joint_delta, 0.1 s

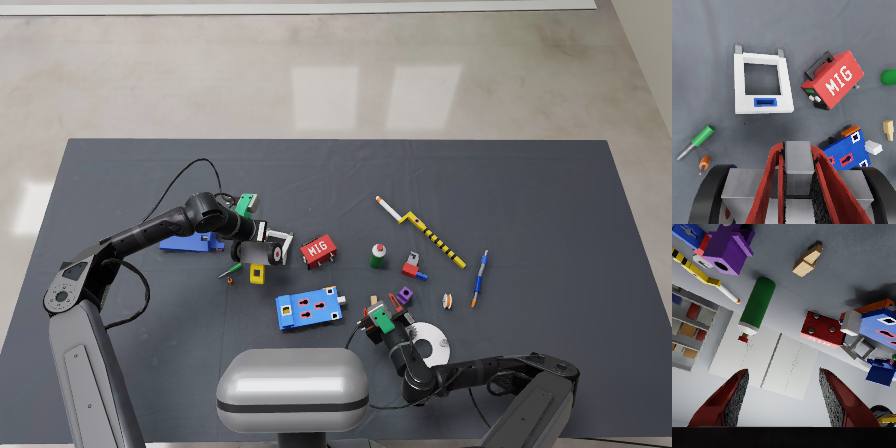R joints -4 131 -31 -109 -87 58, 377 -165 135, 87 23 -44, -40 85 -35, 64. L joints -38 151 -88 4 64 -51, 538 127 189, 19 -35 -92, -23 -92 30, 14. Camera 65 -30 1208, 45 -3 -89, -3 -100 2

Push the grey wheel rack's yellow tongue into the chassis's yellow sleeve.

R490526479462498491499 L499512503513487461486
